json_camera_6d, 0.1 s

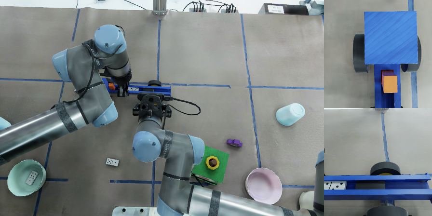R -33 -19 832, 3 -40 91, 100 5 -1, 56. L -142 -73 835, -1 35 94, 4 -94 35, 33. Camera 807, 1 -35 -94
{"right": {"position": [-0.033, -0.019, 0.832], "rotation": [0.047, -0.913, -0.406, 0.999, 0.054, -0.005], "gripper": 0.056}, "left": {"position": [-0.142, -0.073, 0.835], "rotation": [-0.999, -0.044, 0.002, 0.042, -0.935, 0.351], "gripper": 0.033}}

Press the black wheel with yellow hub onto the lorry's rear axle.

{"right": {"position": [-0.033, -0.022, 0.833], "rotation": [0.047, -0.913, -0.406, 0.999, 0.054, -0.005], "gripper": 0.015}, "left": {"position": [-0.142, -0.073, 0.835], "rotation": [-0.999, -0.044, 0.002, 0.042, -0.935, 0.351], "gripper": 0.000}}
